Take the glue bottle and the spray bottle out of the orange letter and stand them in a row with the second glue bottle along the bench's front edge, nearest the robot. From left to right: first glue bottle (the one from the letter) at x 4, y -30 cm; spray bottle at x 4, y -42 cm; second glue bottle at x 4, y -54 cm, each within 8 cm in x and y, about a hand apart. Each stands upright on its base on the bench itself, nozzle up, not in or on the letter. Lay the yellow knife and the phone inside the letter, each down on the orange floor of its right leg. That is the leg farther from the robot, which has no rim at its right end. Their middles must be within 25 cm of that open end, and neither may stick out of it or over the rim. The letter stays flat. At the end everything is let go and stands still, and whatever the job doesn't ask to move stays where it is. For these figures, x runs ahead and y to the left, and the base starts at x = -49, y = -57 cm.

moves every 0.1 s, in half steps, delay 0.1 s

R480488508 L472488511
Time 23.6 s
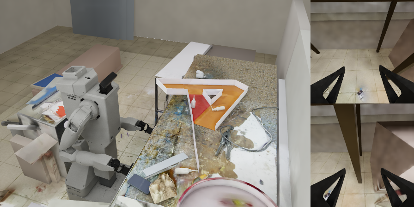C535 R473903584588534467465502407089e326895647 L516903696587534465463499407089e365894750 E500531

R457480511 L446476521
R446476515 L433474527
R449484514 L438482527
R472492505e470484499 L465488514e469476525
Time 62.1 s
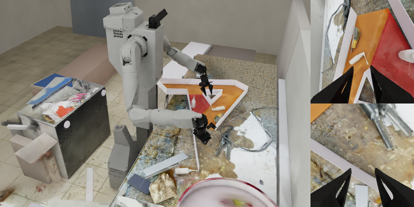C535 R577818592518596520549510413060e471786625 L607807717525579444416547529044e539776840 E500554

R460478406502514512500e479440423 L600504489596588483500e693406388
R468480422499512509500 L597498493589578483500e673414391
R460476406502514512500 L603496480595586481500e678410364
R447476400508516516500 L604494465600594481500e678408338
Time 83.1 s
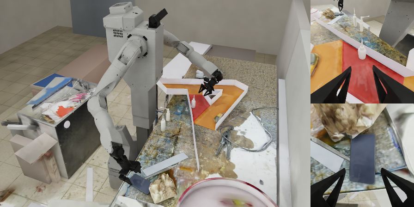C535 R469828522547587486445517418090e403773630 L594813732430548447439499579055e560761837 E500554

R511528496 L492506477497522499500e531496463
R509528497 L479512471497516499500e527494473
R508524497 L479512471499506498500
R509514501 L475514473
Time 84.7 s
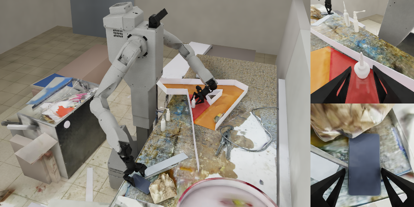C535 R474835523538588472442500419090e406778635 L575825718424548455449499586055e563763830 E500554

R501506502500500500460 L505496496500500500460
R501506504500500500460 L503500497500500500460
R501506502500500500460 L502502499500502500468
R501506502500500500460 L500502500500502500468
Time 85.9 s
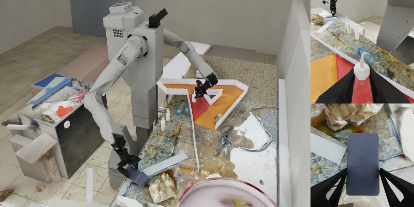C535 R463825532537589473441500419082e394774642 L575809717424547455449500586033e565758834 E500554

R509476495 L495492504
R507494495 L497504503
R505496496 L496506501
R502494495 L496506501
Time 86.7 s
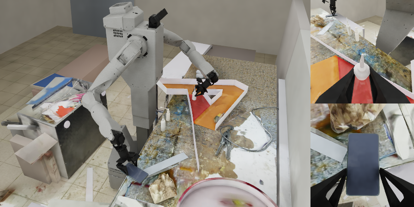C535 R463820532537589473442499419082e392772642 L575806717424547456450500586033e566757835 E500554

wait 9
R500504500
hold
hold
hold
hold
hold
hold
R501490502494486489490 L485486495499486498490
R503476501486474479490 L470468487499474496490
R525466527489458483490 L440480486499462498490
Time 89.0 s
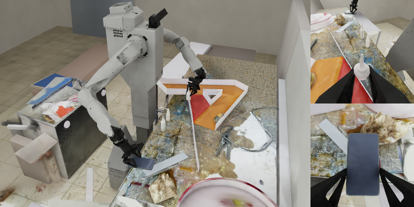C535 R475811543555583489477502403082e385764639 L561803710449548428419503559033e555755849 E500554

R604454581505462515490 L414536480501458504490
R603464586505464513490 L416532479501460504490e430540523
R563480552501478508490 L439520490499478504490e448532515
R561484552500480506490e525504470 L441518483499470503490e446534509
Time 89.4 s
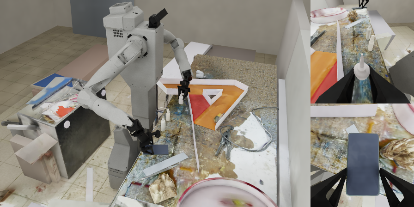C535 R496802560548587506504505400082e388759628 L547809706470548417406500534033e544759855 E500554

R578490568503478508490e538512469 L435526479499462503490
R565492557503482501490 L443516484499476503490
R577478559501480497490 L431526485500478506490
R586484562499482498490 L461546486500474500490
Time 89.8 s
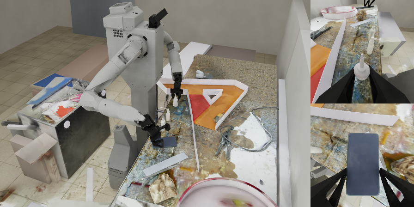C535 R508800573544589515517508402082e394759623 L537813703489548413401499513033e534765856 E500554

R606492583501476497490 L475560490497480499490
R616490596503474490490 L481558494499490503490
R613490584500478489490 L496548499
R611492579500482487490 L502528499
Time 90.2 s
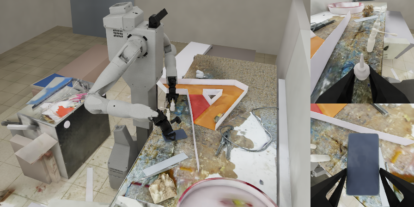C535 R527800590543588523532509406082e403761616 L533823701498548412400499501033e527771855 E500554

R614496586502482487490 L505518496e486514497
R614500593503480486490 L504512499e487512498
R619504600503480486490e588534483 L499506496
R622508609504478488490e596536484 L493504498
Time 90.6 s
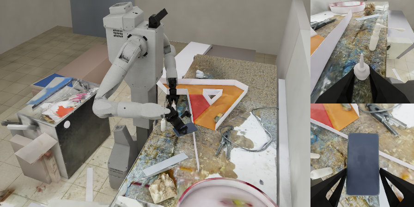C535 R546801605545585529543507410082e416766613 L535826701500548412400500500033e525772854 E500554

R623514617502476489490e607540491 L497502499
R625518627503472490490e616544498
R629524640501470491490e627548505
R629532656500468494490e636548512
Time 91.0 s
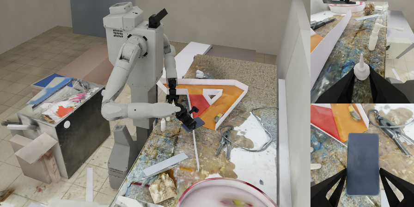C535 R561804621544582536554507416082e429771612 L534826701500548412400500500033e525772854 E500554

R629536668498466494490e647550519
R627542680495464498490e654548527
R624548689491462499490e662548535
R620554697489460500490e666546546
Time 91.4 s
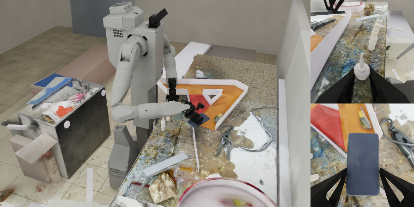C535 R574811640539583541564507424082e445777614 L534826701500548412400500500033e525772854 E500554

R618558702487460500490e669544556
R607560691488462502490e660538561
R597556675487466500490e647534566
R578554640489474500490e615528560
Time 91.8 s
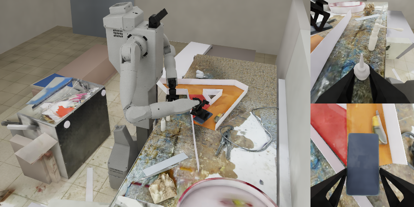C535 R587820663531586542576504435083e463782620 L534826701500548412400500500033e525772854 E500554

R559548600491482499490e583524553
R530540549496494499490
R513536508
R502542493496502501490
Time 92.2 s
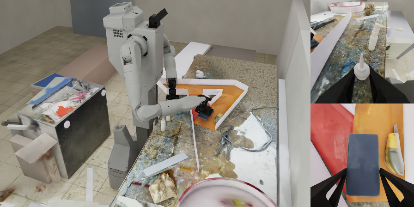C535 R596829681526587541583501444082e477786628 L534826701500548412400500500033e524772854 E500554

R500538500
R497528510
R497526514
R498520511e497516520
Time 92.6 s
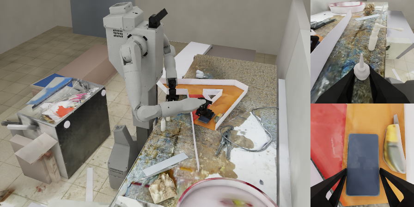C535 R597833678527588538582500443082e477787629 L534826701500548412400500500033e525772854 E500554

R495516510e496514518
R493516511
R495514508
R495512508
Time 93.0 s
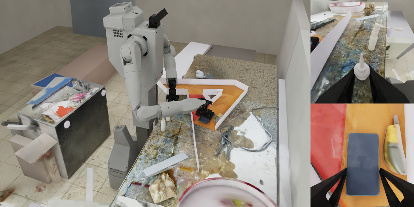C535 R597834679528588539582499443082e477788631 L534826701500548412400500500033e525772854 E500554

R495512508
R496510506
R496510506
R497508503
R497506503
R497506503500500500514 L500502500499500498529
R497506503500500500509 L500504500499500498529
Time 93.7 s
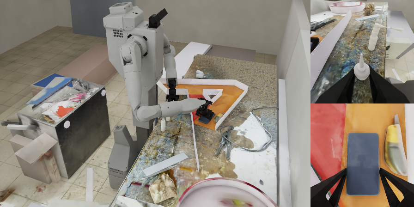C535 R597834679528588539582499443083e477788631 L534826701500547412400500500034e525772854 E500554

R497506503500500500508 L500504500500500500525
L498504501502500499507
R503500497 L498504501
R503500497
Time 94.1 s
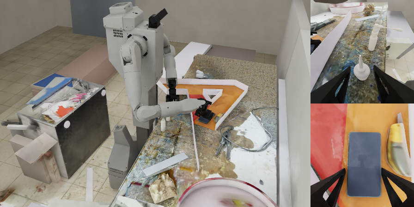C535 R596835680528588539582500443089e476788631 L534825701500547412400501500059e525771855 E500554

L502504499
R495476487 L502488525
R488452479 L501474549
R477418466 L499460575
R488440468 L503474567
R488430460 L501472568
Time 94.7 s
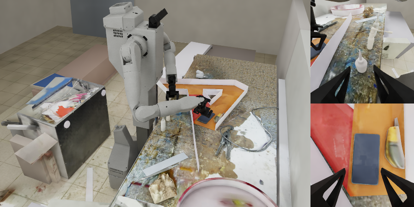C535 R592826677526588540582501443090e474786627 L534820710500547412400501501060e525764861 E500554

R492456473 L499474551
R487450481e493494486 L497466550
R491450476e495494487 L501468557
R495464485 L502482540
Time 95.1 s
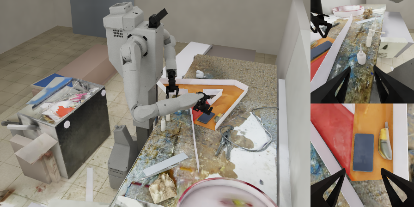C535 R591816672527588539582500443090e473783622 L534813719500547412400501501060e526753870 E500554

R496488495 L500496519
hold
hold
hold
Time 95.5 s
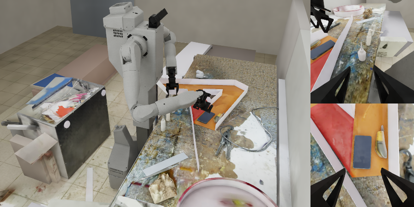C535 R590812671528588539582499443090e472782621 L534811723500548412400502501060e526747873 E500554

hold
hold
hold
hold
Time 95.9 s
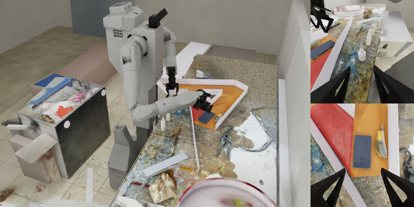C535 R590812671528588539582499443090e472782621 L534811723500548412400501501060e526747873 E500554

hold
hold
hold
hold
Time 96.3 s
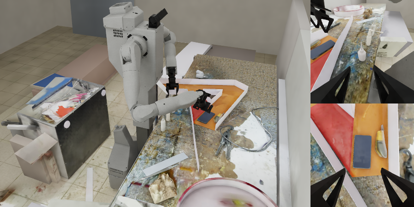C535 R590812671528588539582499443090e472782621 L534811723500548412400501501060e526747873 E500554

hold
hold
hold
hold
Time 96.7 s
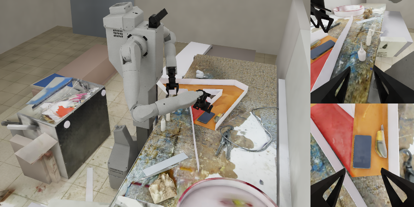C535 R590812671528588539582499443090e472782621 L534811723500548412400501501060e526747873 E500554

done
